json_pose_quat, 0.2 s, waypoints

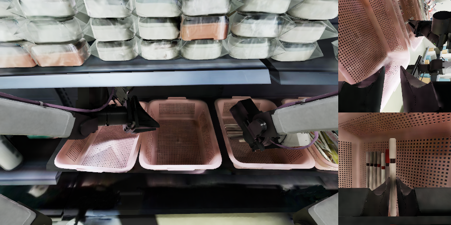R 305 -325 50, 43 -67 -60, -83 -3 -56, 10. L 294 54 144, 37 -88 -31, -38 -45 81, 25. Camera -94 5 532, 76 0 -65, -1 -100 -1
{"right": {"position": [0.305, -0.325, 0.050], "rotation": [0.050, 0.564, -0.695, 0.443], "gripper": 0.010}, "left": {"position": [0.294, 0.054, 0.144], "rotation": [0.523, 0.807, -0.060, 0.268], "gripper": 0.025}}

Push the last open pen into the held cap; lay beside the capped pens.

{"right": {"position": [0.323, -0.314, 0.046], "rotation": [0.028, 0.558, -0.714, 0.423], "gripper": 0.000}, "left": {"position": [0.294, 0.054, 0.145], "gripper": 0.026}}
